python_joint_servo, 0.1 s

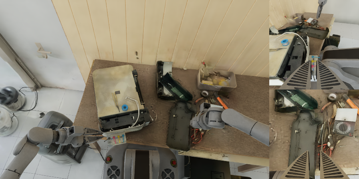R joints 71 -66 -161 -122 151 -26 -48, 453 -299 171, 24 -2 -97, -11 -99 -1, 29. L joints 141 69 -59 -119 -42 8 -62, 337 243 229, 25 -74 -62, -96 -28 -4, 14. Camera 40 49 1277, 50 2 -87, 6 -100 1
right.servo_j([1.240, -1.145, -2.803, -2.133, 2.635, -0.447, -0.842])
right.gripper.move(0.029)
left.servo_j([2.459, 1.205, -1.029, -2.078, -0.741, 0.146, -1.085])
left.gripper.move(0.014)

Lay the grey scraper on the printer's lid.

right.servo_j([1.273, -1.226, -2.883, -2.111, 2.547, -0.477, -0.820])
right.gripper.move(0.031)
